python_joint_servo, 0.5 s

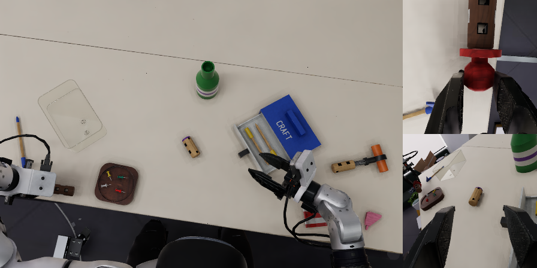R joints -8 -51 4 -14 60 29 44, 265 -92 104, 41 89 -18, 79 -45 -41, 47. L joints -4 92 -26 36 -16 -39 -68, 159 386 41, 2 -19 -98, -100 -3 -2, 25. Camera 88 7 970, 25 3 -97, 14 -99 0
right.servo_j([-0.148, -0.895, 0.078, -0.250, 1.047, 0.514, 0.773])
right.gripper.move(0.047)
left.servo_j([-0.066, 1.600, -0.447, 0.625, -0.276, -0.687, -1.184])
left.gripper.move(0.025)

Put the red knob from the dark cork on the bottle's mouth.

right.servo_j([-0.243, -0.693, 0.252, -0.136, 0.804, 0.284, 0.770])
left.servo_j([0.275, 2.176, -0.621, 0.233, -0.312, -0.914, -0.262])
left.gripper.move(0.000)
